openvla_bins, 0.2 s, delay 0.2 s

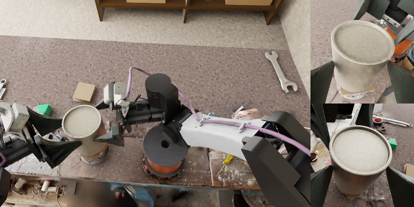R -152 51 609, -99 12 1, -11 -90 42, 87. L -222 73 600, 82 -46 36, 57 56 -60, 86. Camera 715, 0 -55 -84

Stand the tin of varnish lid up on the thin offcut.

128 129 129 129 128 128 243 128 128 128 127 128 128 242
